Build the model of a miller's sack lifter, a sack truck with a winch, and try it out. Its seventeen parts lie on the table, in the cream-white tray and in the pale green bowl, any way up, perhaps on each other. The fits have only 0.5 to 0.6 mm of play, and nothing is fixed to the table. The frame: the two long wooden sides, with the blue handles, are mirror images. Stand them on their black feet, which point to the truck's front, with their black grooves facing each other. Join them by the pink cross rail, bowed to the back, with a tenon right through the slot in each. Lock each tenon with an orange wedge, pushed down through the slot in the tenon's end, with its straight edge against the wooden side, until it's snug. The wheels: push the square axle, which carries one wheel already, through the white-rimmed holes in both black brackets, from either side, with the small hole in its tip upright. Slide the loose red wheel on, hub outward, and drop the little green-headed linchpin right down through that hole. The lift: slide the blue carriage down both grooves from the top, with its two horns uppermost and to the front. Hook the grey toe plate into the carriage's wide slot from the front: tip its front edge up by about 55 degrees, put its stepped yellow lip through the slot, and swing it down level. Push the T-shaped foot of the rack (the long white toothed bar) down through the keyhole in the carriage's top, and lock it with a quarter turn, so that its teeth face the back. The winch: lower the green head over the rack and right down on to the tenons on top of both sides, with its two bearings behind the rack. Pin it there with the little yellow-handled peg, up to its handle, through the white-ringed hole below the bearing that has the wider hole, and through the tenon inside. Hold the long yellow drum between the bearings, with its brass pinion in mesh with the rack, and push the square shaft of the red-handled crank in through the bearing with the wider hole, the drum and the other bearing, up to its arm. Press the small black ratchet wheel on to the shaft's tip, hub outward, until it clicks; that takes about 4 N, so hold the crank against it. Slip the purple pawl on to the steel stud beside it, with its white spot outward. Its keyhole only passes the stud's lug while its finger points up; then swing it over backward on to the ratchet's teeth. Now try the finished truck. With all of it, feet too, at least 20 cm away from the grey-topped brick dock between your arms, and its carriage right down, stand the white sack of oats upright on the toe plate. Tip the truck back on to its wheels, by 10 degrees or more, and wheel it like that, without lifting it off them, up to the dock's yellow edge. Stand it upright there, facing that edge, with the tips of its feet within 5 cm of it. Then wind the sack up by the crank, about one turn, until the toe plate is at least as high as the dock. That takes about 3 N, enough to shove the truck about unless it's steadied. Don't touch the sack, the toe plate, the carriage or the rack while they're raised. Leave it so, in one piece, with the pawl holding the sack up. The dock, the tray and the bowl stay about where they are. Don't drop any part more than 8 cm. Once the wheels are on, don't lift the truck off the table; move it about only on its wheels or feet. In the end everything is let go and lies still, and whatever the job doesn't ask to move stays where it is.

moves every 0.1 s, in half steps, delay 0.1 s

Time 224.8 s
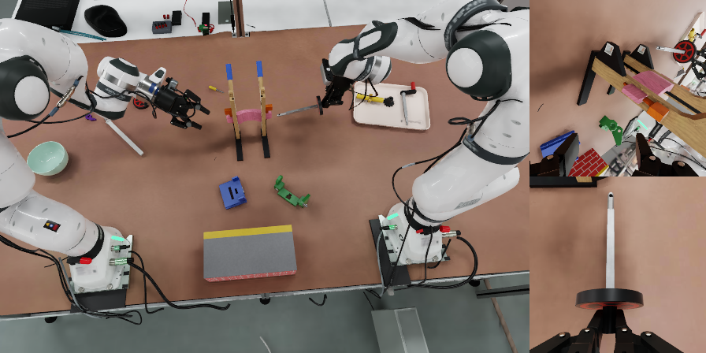C565 R557743439469595497486499599017e610602360 L447726409584548476554428543062e373606345

R498500504
hold
hold
hold
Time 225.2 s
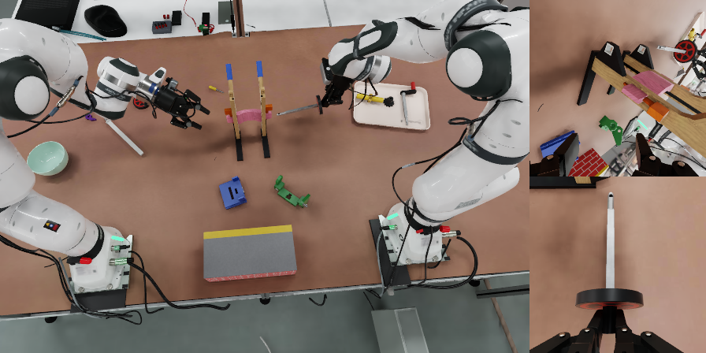C565 R557743440469595497486499599017e609602360 L447726409584548476554428543062e373606345

hold
R496512496499500506490 L502504502492494499500
R493522491501500512490 L504506502484488497500
R487538483500502524490 L509512507472478496500
R484554476499500532490 L513514509463470493500
R480560478501500532490 L517520512459466492500
